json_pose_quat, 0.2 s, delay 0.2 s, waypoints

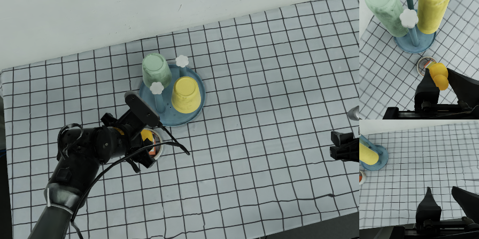R 249 -329 187, 49 -8 -87, -13 -99 2, 48. L 377 78 116, 17 -31 -94, -88 -48 0, 40. Camera 202 20 778, 28 -5 -96, -27 -96 -3
{"right": {"position": [0.249, -0.329, 0.187], "rotation": [0.028, 0.964, -0.061, 0.258], "gripper": 0.048}, "left": {"position": [0.377, 0.078, 0.116], "rotation": [0.089, 0.847, -0.501, 0.154], "gripper": 0.040}}

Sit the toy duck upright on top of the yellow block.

{"right": {"rotation": [0.024, 0.965, -0.055, 0.256], "gripper": 0.049}, "left": {"position": [0.377, 0.076, 0.113], "rotation": [0.095, 0.850, -0.495, 0.153], "gripper": 0.034}}
